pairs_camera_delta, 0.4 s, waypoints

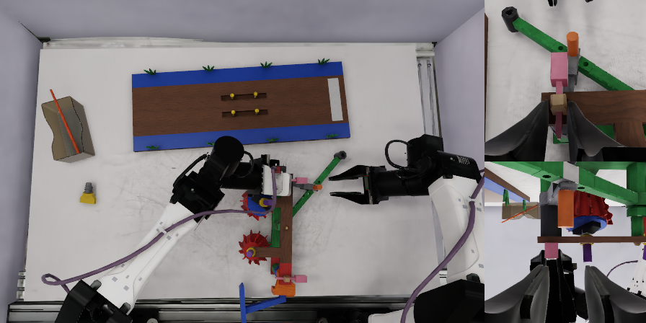R 221 59 712, -73 12 67, 5 99 -12, 29. L 99 41 699, 95 8 32, -5 99 -9, 12. Camera 841, 1 -13 -99

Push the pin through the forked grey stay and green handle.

R: position x=+2 y=-2 z=-4 rotation rx=+0.4 ry=-0.8 rz=+0.6 grip=+1 | L: position x=-11 y=+0 z=-1 rotation rx=-1.4 ry=-1.0 rz=-0.4 grip=-12
